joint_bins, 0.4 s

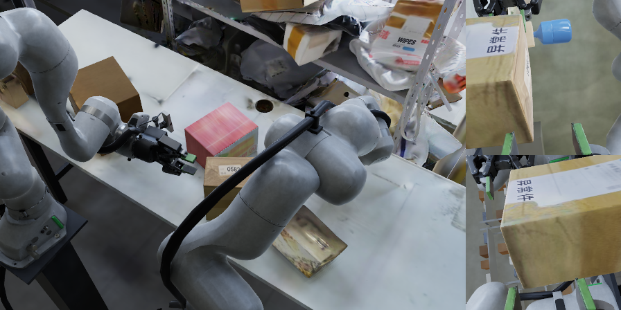R joints -16 48 4 -91 31 56 -63, 406 -242 164, -78 62 -3, 0 -5 -100, 51. L joints -27 -1 6 -167 -119 98 78, 290 -50 211, 14 -99 -1, 1 -1 100, 51. Camera -303 -552 1260, 51 32 -79, 54 -84 0

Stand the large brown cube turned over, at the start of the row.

126 136 131 135 126 123 122 148 129 136 128 130 128 124 133 149
